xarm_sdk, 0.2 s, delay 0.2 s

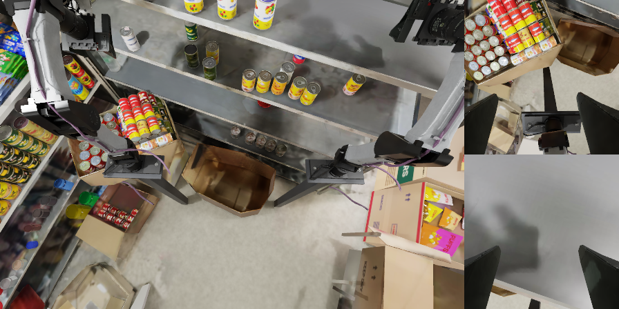R 272 -450 423, 85 -2 -53, -3 -100 -1, 87. L 276 443 308, 47 0 -89, -1 -100 0, 87. Camera -248 24 881, 33 -1 -95, 2 -100 2
right.set_servo_cartesian([272.0, -449.9, 422.7, -178.6, -57.9, -2.8])
right.set_gripper_position(850)
left.set_servo_cartesian([275.8, 443.1, 307.8, -180.0, -27.7, -0.5])
left.set_gripper_position(850)

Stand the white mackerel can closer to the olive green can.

left.set_servo_cartesian([301.7, 447.9, 280.8, -180.0, -33.9, -0.4])
